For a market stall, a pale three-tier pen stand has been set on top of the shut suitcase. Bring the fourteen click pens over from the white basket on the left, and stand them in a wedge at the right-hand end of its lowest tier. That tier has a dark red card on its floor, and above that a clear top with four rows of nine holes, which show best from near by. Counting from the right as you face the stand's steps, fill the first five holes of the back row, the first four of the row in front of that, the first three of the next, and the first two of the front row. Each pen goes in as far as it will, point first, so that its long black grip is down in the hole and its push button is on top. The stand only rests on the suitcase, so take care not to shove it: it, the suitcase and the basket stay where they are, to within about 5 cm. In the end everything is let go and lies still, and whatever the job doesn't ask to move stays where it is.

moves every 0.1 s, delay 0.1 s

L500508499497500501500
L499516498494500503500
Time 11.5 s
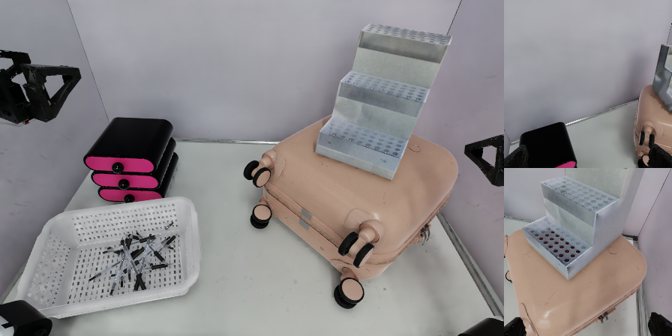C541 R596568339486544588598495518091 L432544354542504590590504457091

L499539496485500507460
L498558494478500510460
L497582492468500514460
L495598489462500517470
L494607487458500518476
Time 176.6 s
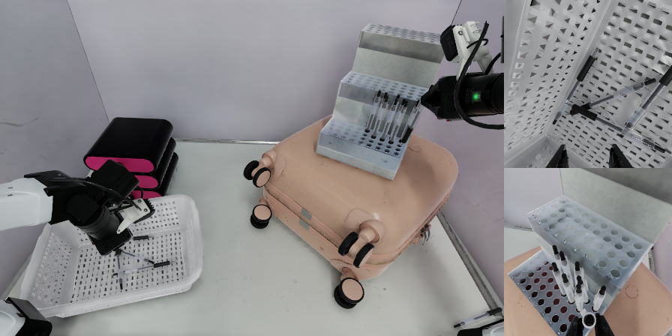C541 R586569375484552584598500518009 L426649355493592539568533434030

R500524505 L494506490507438468500
R500524505 L494506490507441468500
R500523504498500498492 L495506492506444469500
R500519505495500498492 L495513496505450472500
R499517506493500497492 L496519501504455475500
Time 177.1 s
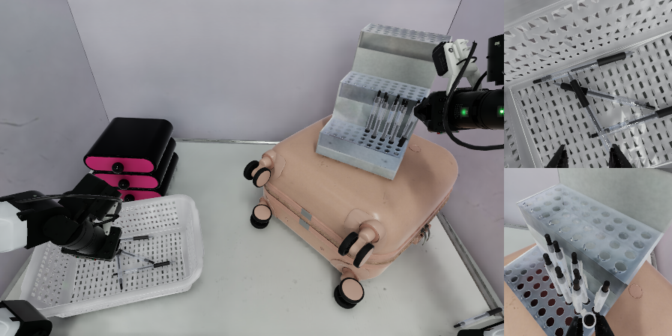C541 R586575377485551585598500518009 L422652350496590543600506496030

R499515507492500497492 L498525507503464479500
R498514506492500497492 L500527511503471482500
R500509504494500498492 L503525515503479486500
R501506501496500498492 L505522517503486490500
R501504501497500499492 L506515517503492493500
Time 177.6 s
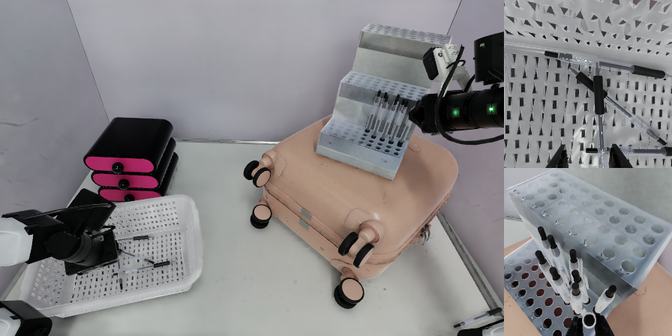C541 R585578378485556581598500518009 L418662349496590543593488534030

R500505501 L506511516504495494500
R500505501 L505509514503497496500
R499505501 L505509511502498497500
R499504501 L504509510
R500503501 L503509508
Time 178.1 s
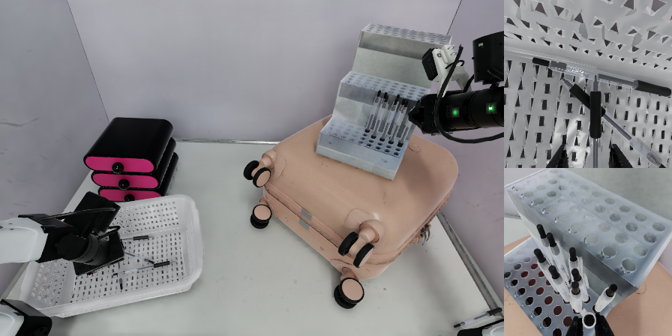C541 R585579378486558580598500518009 L419667353497590544591484538030

R500501500 L502507507
L502507506
L503505505
L503504503
L502503502
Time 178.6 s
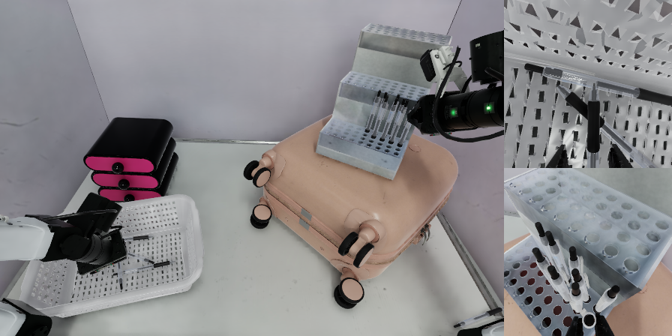C541 R585580379486559580598500518009 L419668355497589545590483539030

L502503501
L502503501
L502503501
L502503501
L501502501
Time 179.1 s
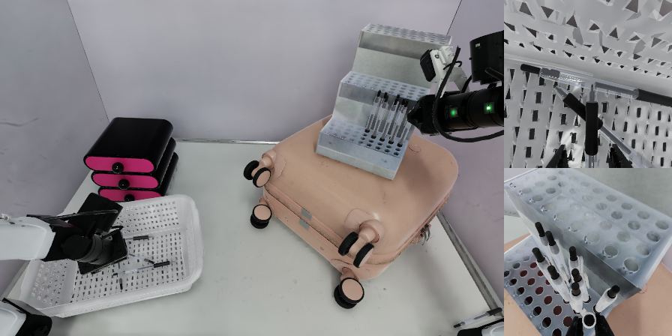C541 R585580379486559580598500518009 L420669355498589545590482539030

hold
hold
hold
hold
hold
R500500499500500500514 L500500500500500500469
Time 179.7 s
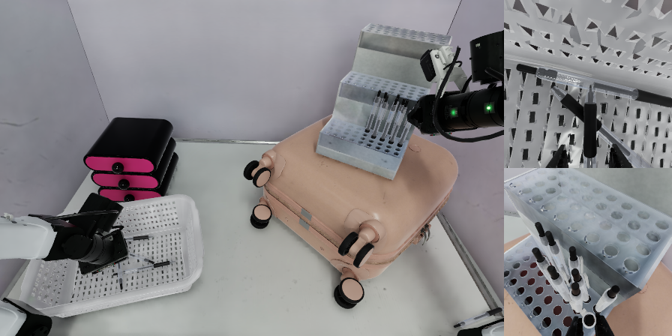C541 R585580379485559580598500518009 L420669356498589545590482539030

R500500499500500500508 L500500500500500500469
R500500499500500500507 L500500500500500500483
L500500500500500500493
L500500500500500500493
L500500500500500500493
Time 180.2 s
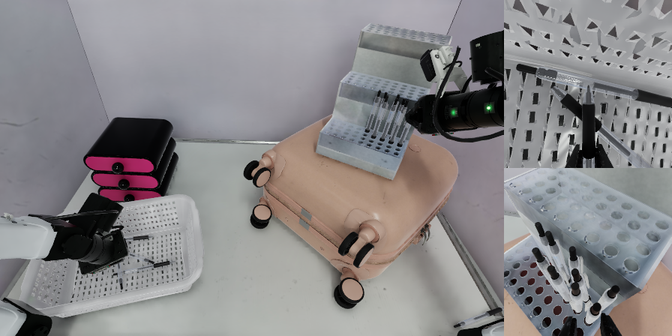C541 R585580379485559580598500518017 L420669356498589545590482539008

hold
R500498497
R501496494
R502492488 L500494498
R503486482 L500488497
R501483479 L500473493
R498482478501502500500 L500459491
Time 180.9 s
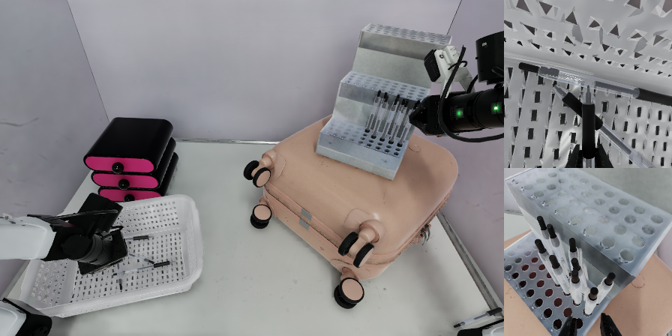C541 R586577375485559580598500518017 L420668354498590544590482539008

R487490481500505501500 L503446491
R476497485500509503500 L506441489
R462504488500514505529 L515440487496499499493
R454506490502520507529 L521439487494497497493
R447507493504525509519 L533437494492493491493
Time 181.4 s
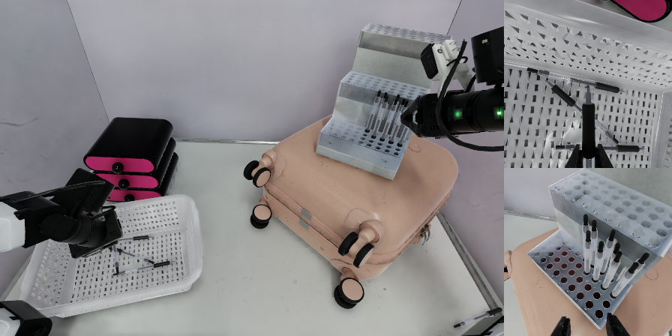C541 R572574366483557581598503518044 L426645355504587548589475538008

R445508496507529510500 L542436499490491486493
R446506497511531513500 L551444504486488481493
R447503496515531515500 L557449506484487477493
R447499495519529517500 L561457508482487475493
R445495495522527520500 L563460509481487474493
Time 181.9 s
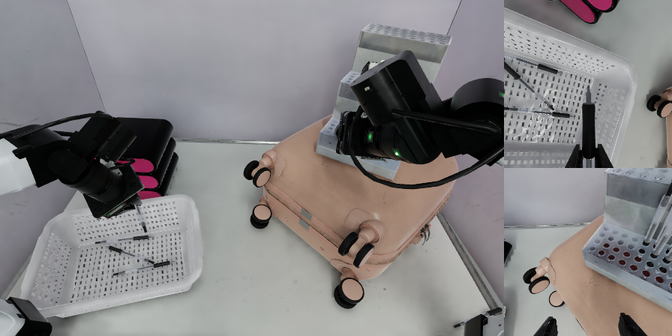C541 R546579362493552585599512501045 L443623360517589542578461549008

R443494494523524522500 L565461510480487474493
R441494493524521523500 L567461509479488474493
R443493493524518523500 L565461508478489476493
R446493492523516522500 L562462507477490478493
R453492493521513520500 L556466503477492481493
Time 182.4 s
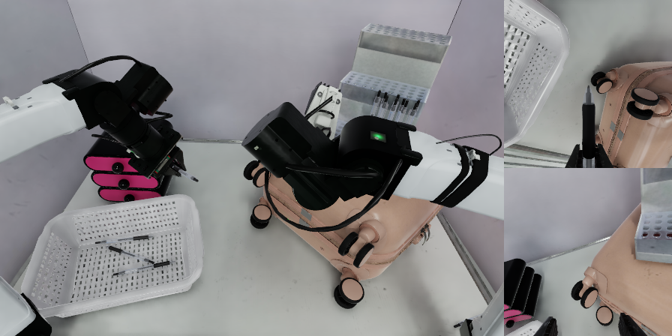C541 R520582358500533595593534488045 L468609370539587529556452568008

R457492493519511518500 L550469500478493484493
R465493493516509514500 L542475495480495487493
R469493493514508512500 L535478492482497490493
R476495496511507508500 L527483490485498493493
R481497499508506504500 L521486488487499495493
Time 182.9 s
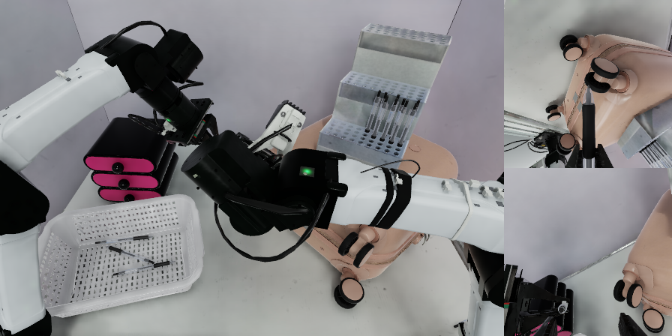C541 R503581356501517599584554490045 L487599377553583518540457581008

R489499507506505501500 L513491486490500498493
R494500514504505498500 L508494484492501499493
R499503520503504496500 L504496484494502500493
R501508524502504495500 L502496485495502500493
R501511523502503494500 L503496487496502499493
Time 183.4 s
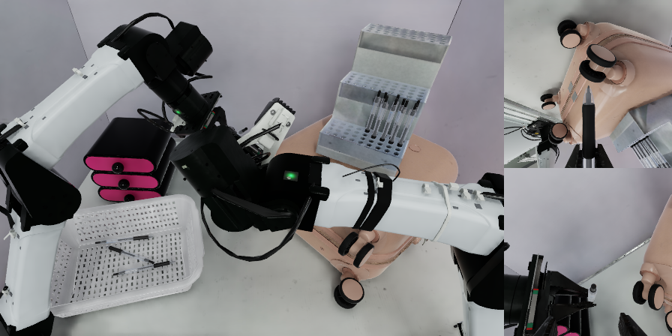C541 R499578360503512599579561490045 L490597377554583513537462585008

R499515519501502493500 L504496488497502499493
R497514511500500493500 L504497488497503499493
R496510506500500495500 L503497489498502499493
R497511503499500495500 L502497493
R498512502499500494500 L501498497
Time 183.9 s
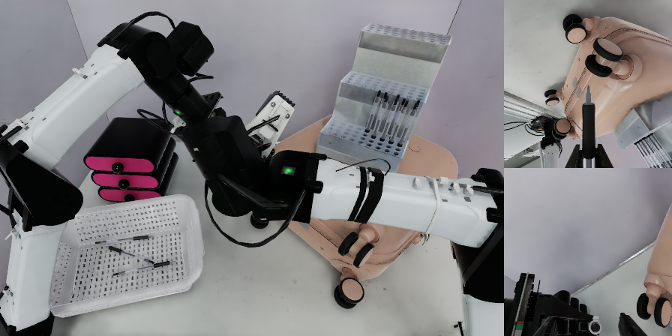C541 R499579365504510599579560490045 L491596374555583510539464585008

R498513502499501494500 L499499499
R498513502499501494500 L499498500
R499513502499501494500 L499498500
R499512501499501495500
R499511501499501495500
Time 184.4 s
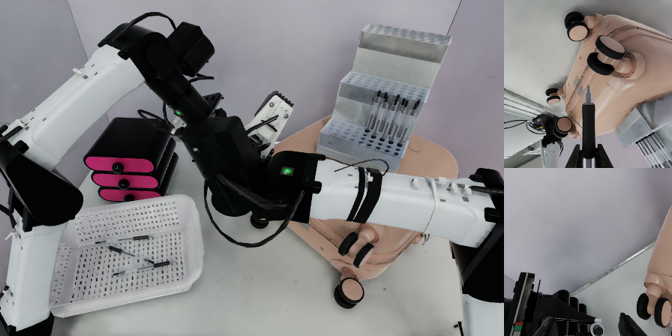C541 R499580365504511599580559490045 L491597374555583509539465585008

R500507500500501497500
R501504500
R502500500
R502496500
R502495500
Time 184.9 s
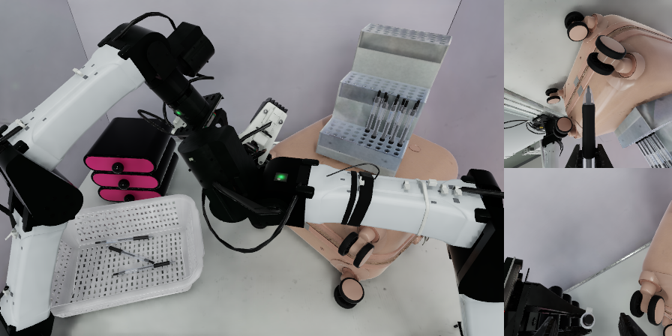C541 R498583366505512599583555490045 L491597374555583509539465585008

R502494500
R502495500
R502495500
R502496500
R501497499
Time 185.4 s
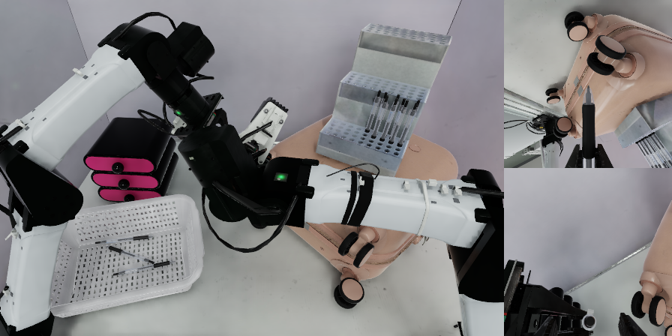C541 R498583366505511599582556490045 L491597374555583509539465585008

R501497500
R501498499
R501498499
R501498500
R501498500
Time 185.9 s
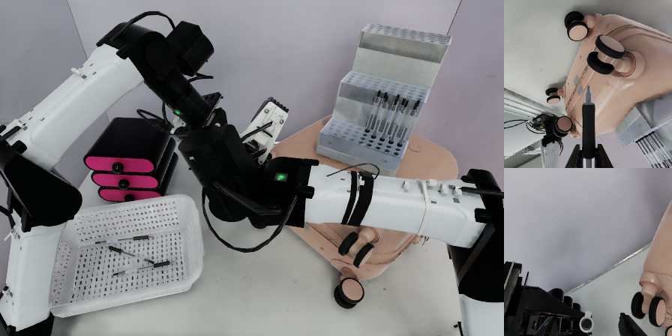C541 R499583366505511599582556489045 L491596373555583510539464585008

R500498499
R501498499
R500498500
R500498500500499500460
R500497501500499500460
R500497501500499500470
R501498501499500500492
R501498500499500500492
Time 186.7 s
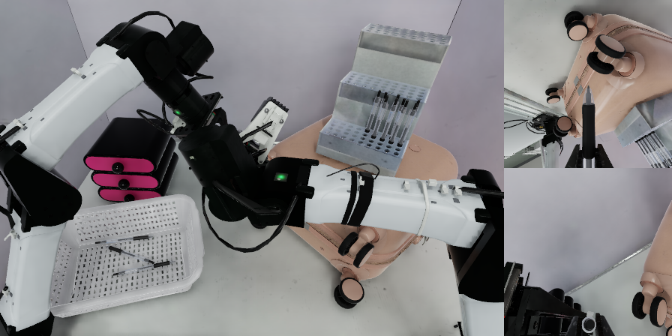C541 R498582366505511599582556490009 L491596373555583510539464585008

R501498500500500500492
L498498501500500501516
L496496500500500501516
R505493501 L491492499500500501514
R509487501499499499492 L487494499
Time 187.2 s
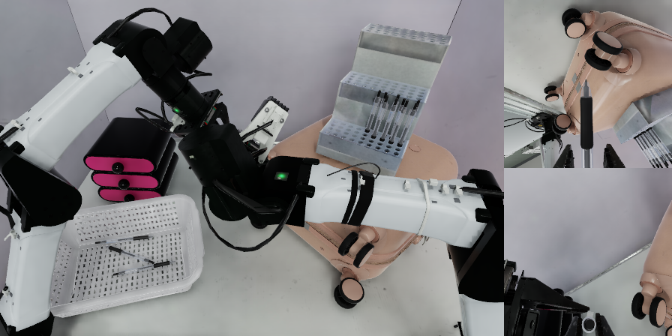C541 R499582366505511599582556489009 L491594373557582511538462584022

R529474500496497494492 L479506496497498507500
R548462499494495489492 L473516494496497511500
R570451498489491482492 L461534489495494519500
R585449498485487476492 L451543485496492523500
R590465497481483469492 L443549484498490527500
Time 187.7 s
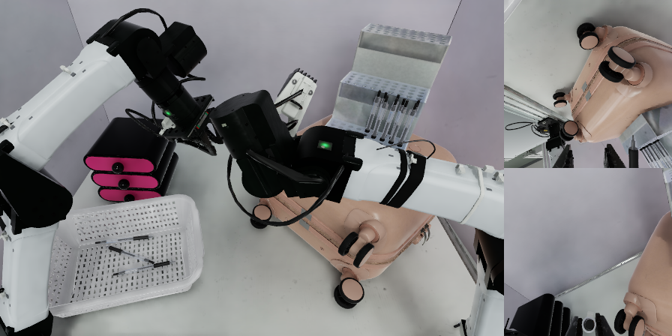C541 R513570367505516599587548488009 L484599370547588508539471588022

R585482497478480465492 L442549488501489527500
R577499496477477464492 L443552492503490529500
R571509496477474466492 L443555494503490530500
R563516495479474470492 L442557494503491531500
R555517495482474476492 L441556493503491531500
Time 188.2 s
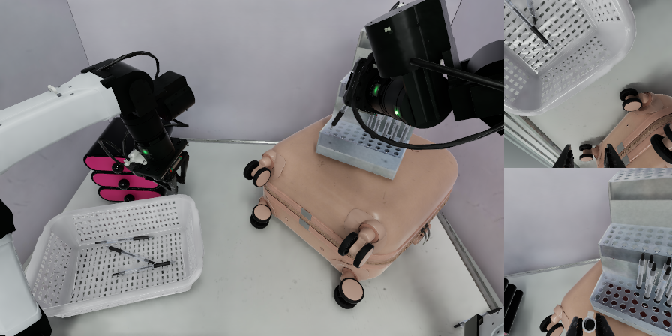C541 R553557367499536593598518495009 L462619362514599508537487592022

R540520501486476482492 L444552492504493530500
R528524510488478485492 L446547493505495529500
R513526520490481490492 L452540495505497527500
R501524527493484493492 L457535495505498525500
R490520527495486497492 L465527497504499521500
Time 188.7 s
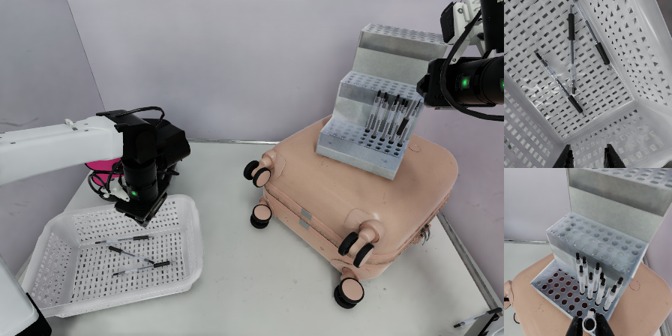C541 R579560370494551586600499507009 L441640357479597509533498595022

R485514529498488499492 L469522497504499518500
R482509527500490501492 L476514498503500514500
R483507525501492502492 L481510499503500512500
R483505519502493502492 L486504499502501510500
R484503516502494502492 L489501499501501508500
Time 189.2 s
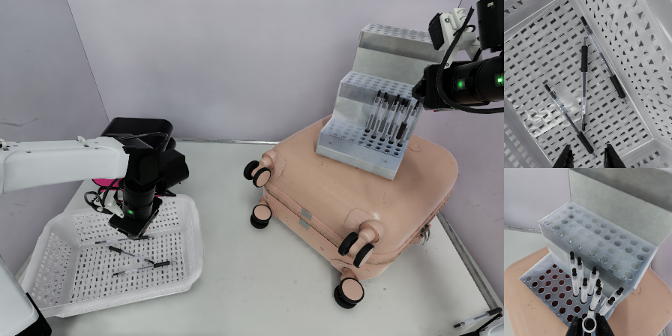C541 R579564374490554584599498513009 L435647356468594512532499595022

R485502514502495502492 L491500499500501507500
R486502513502496502492 L491500498499501506500
R487502513502496502492 L491500497499501506500
R487502513502497502492 L491500497499501506500
R488502512501497502492 L491500496498500506500
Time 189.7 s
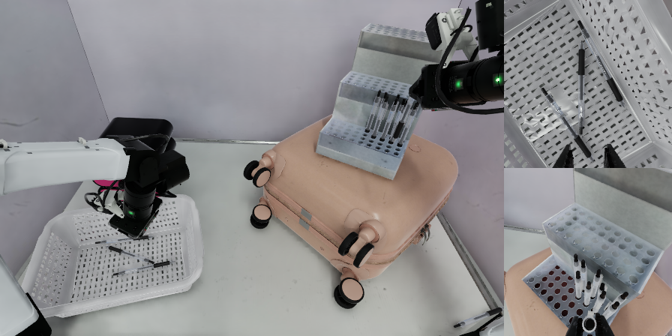C541 R578564375488553584599498515009 L434647356466593514532497595022

R491501509 L493500496498500505500
R495499505 L495500496498500504500
R498497501 L497501496498500503500
R500497499 L499501498
R501498498 L500502499
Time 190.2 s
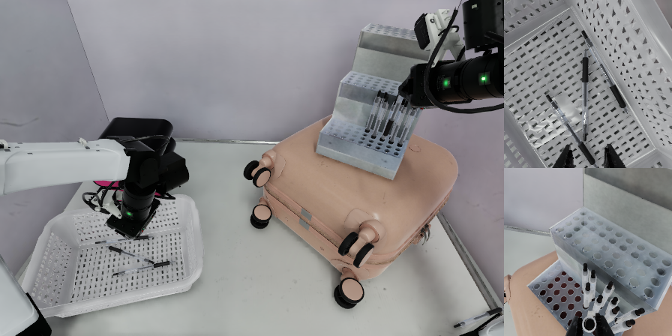C541 R575565379485553584598500518009 L432646356462592514532499595022

R502499498 L500502500
R502499498 L501502501
R502499498
R502499498
R502499498
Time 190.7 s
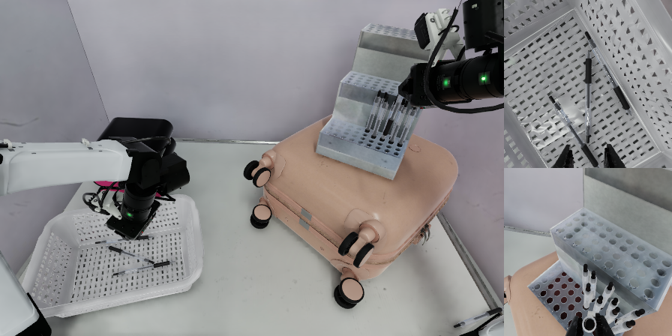C541 R575565379485552584598500518009 L432647355461591513532501595022

R501499498
R502499498
R502499498
R502499498
R501499498
R501500498
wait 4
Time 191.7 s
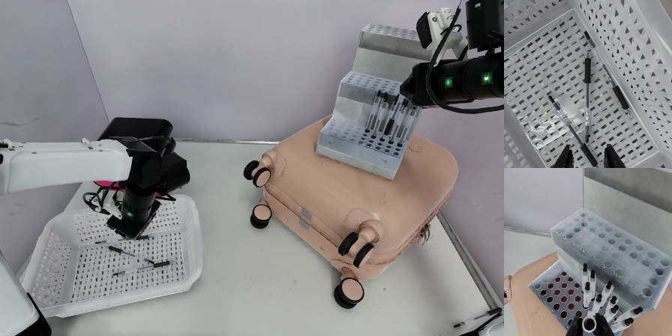C541 R575564378485552584598500518009 L432647355461591513532500595022

hold
R500501500501500499492 L499506500500500500508
R499501501 L497513500500501500508
R498504501502500500492 L493525501500501500506
R498505502503500500492 L488537501
R498510503503501500492 L484543502
R498510504504501500492 L483544506
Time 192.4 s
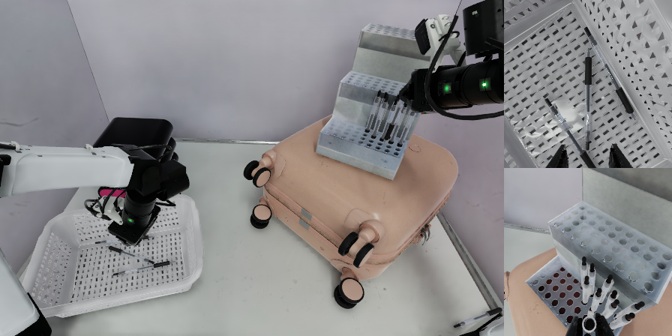C541 R576568377485553583598499518009 L430654355461591512532501595030

R498511505505501501492 L486538508501503500500
R497517506 L488533508502503499500
R496523507 L491526508502504500500
R495529509 L491521506502503500500
R494533510495500497492 L492517505502503501500
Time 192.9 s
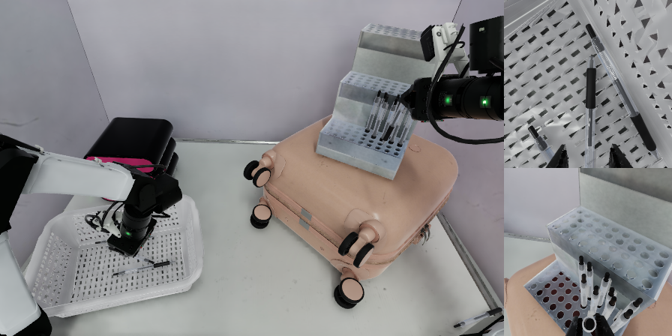C541 R577568377485546588599501517009 L426665357462592512531501595030

R494535510492499496492 L491515502501503501500
R496527508491500496492 L491514501500503501500
R497523508490500496492 L491513500500503502500
R497520508490499496492 L491512500500502502500
R497515507491499497492 L491511499500502502500
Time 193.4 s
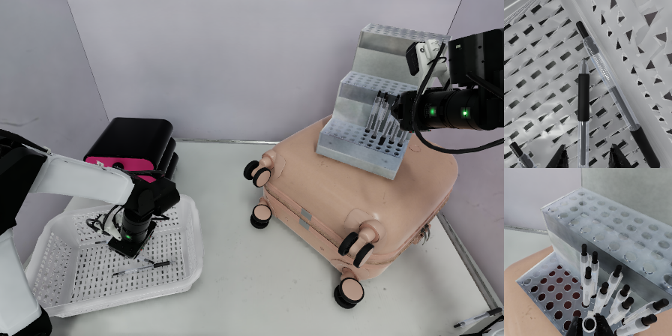C541 R575577379485552584599500517009 L425669358463592513532499595030

R498506504494499499492 L491508499
R499500502497500500492 L492507498499502502500
L493505497499502502500
L493505497499502503500
L493505496499502503500
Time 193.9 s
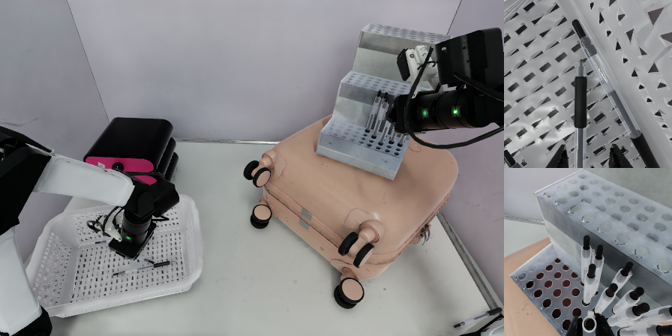C541 R574580380486556582598499517009 L425671359463592514532498595030

L492504496499502503500
L493503497
L495502498
L496502498
L497502497
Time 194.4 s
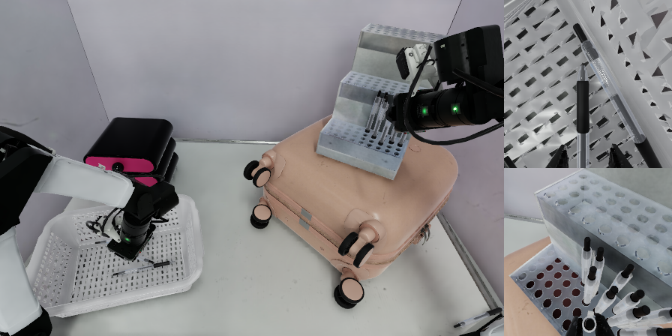C541 R574579380486557581598498518009 L424671359462591514534499594030

L497502497
L497502497
L498502497
L499502497
L499502497
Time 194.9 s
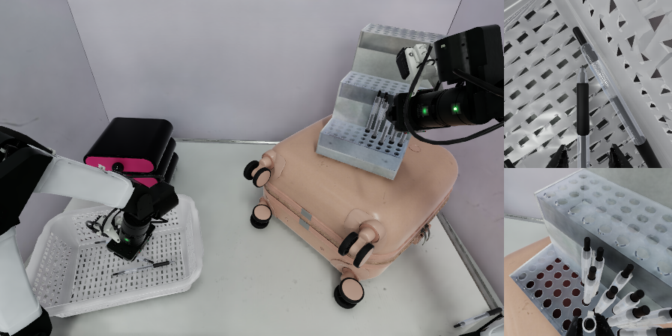C541 R574579380486557581598499518009 L423671359461591515534499594030

L499502497
R500500500500500500514 L499502497499500499470
R500500500500500500508 L499502497499500499470
R500500500500500500507 L501502499500499499483
L502502500500499498493
R499499502 L502502500500499498493
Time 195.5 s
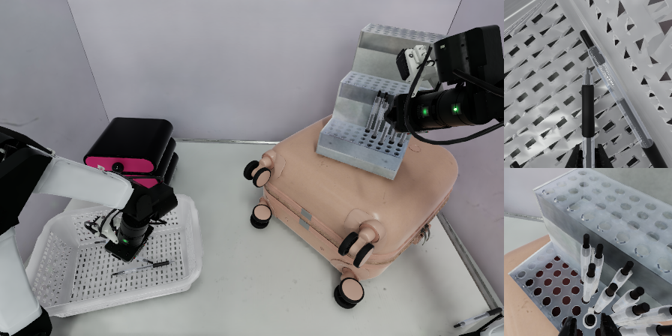C541 R575580380487558580598498518017 L422671358460590514535501594008

R499498502 L502501500500499498493
R499498501 L502502500
R500497499 L502502500
R500495496 L502502500
R501491489 L504495500
R503486482 L505489499
R500485476500501501500 L508474499
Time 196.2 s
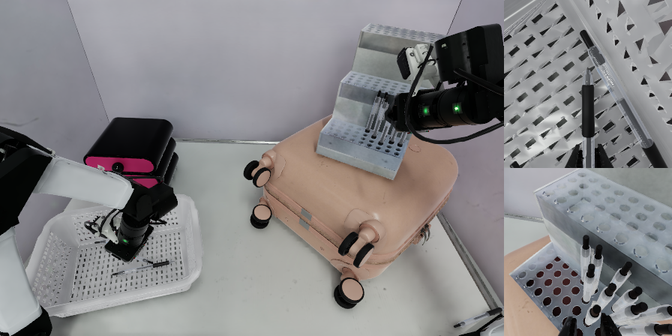C541 R575579379487558580599499517017 L422671358460590514535501594008

R497484472500503501500 L512458498
R478489470501509504500 L519440500501499497493
R464497471501515506500 L526428501502499496493
R445506472503522509510 L543416500501499490493
R436512476505529511510 L554409497498499485493
